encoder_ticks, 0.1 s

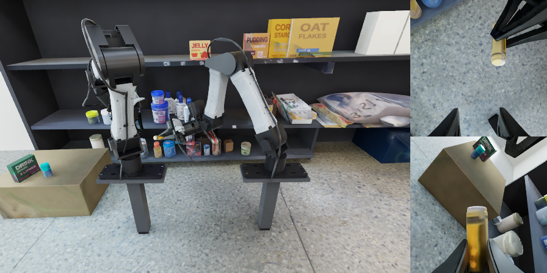R joints 45 126 45 56 -48 -69, 226 170 27, -9 95 -29, 63 28 72, 16. L joints 33 65 37 -60 28 63, 181 253 86, 29 -38 -88, -53 -83 18, 32. Camera -556 -1 439, 89 -1 -46, -1 -100 0
2555,3487,2564,2680,1501,1267,16,2429,2790,2474,1370,2371,2764,32

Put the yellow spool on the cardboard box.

2583,3519,2604,2682,1498,1238,9,2416,2804,2460,1381,2382,2727,32
